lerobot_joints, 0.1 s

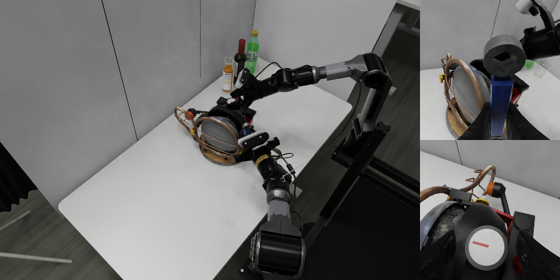R joints 36 99 -75 -24 23 28, 417 -34 230, 69 37 -62, 45 -89 -2, 61. L joints -60 61 -27 -64 -30 42, 251 86 266, 81 -51 -29, -46 -86 23, 15. Camera -79 637 1054, 41 -46 -79, -74 -67 0
{"right_j1.pos": 36.3, "right_j2.pos": 99.3, "right_j3.pos": -74.8, "right_j4.pos": -23.6, "right_j5.pos": 22.7, "right_j6.pos": 27.5, "right_grip.pos": 61, "left_j1.pos": -60.4, "left_j2.pos": 60.8, "left_j3.pos": -26.6, "left_j4.pos": -64.1, "left_j5.pos": -30.1, "left_j6.pos": 42.3, "left_grip.pos": 15}

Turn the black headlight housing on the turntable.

{"right_j1.pos": 41.5, "right_j2.pos": 101.1, "right_j3.pos": -76.9, "right_j4.pos": -44.8, "right_j5.pos": 31.3, "right_j6.pos": 55.9, "right_grip.pos": 62, "left_j1.pos": -60.4, "left_j2.pos": 60.8, "left_j3.pos": -26.6, "left_j4.pos": -64.1, "left_j5.pos": -30.1, "left_j6.pos": 42.3, "left_grip.pos": 0}
